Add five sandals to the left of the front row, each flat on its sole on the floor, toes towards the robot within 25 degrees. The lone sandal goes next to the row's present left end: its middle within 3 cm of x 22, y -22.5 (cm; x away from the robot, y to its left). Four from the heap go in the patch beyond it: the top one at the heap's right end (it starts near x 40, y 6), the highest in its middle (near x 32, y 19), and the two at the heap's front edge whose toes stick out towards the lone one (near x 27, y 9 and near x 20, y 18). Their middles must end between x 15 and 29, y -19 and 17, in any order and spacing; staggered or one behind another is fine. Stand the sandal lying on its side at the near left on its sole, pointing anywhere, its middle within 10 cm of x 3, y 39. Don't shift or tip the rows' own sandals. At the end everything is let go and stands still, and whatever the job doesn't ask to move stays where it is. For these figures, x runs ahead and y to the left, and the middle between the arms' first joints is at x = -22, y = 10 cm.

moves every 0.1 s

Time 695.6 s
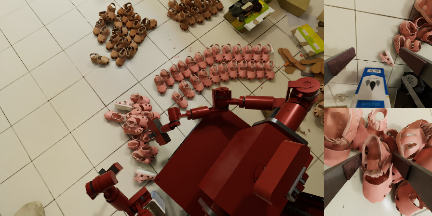C575 R474785278446583489450479584062e579717311 L434744223498600503568499573094e464718190

R511475506498506500490
R520473511497511500490
R524475515497513500490
R515488509498507500490e509507509 Le500500500
R515489509498507500490
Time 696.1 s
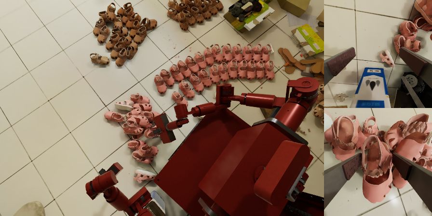C575 R483771283444583494465483592062e584721318 L434744223498600503568499573094e464718190

R512491507498507500490e505502510 Le500500500
R514490508498507499490
R522483511497511499490
R518485510497510500490
R513490508498507500490
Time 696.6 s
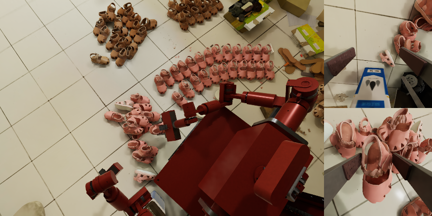C575 R491764287444583499480488597061e588724322 L434744223498600503568499573094e464718190

R507495505499503500490
hold
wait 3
R500501502500501500490e500500501
R503504508498505499490e502500505
R506507517497510498490e504500511
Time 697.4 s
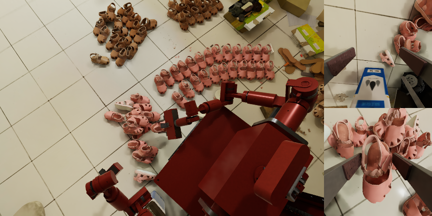C575 R494765290445584500488491599061e590724324 L434744223498600503568499573094e464718190

R509510525496514498490e507500516
R512513531495517499490e510500521
R515515536494519499490e512500524
R517515539494521498490e513498525
R519515541494522498490e513497525
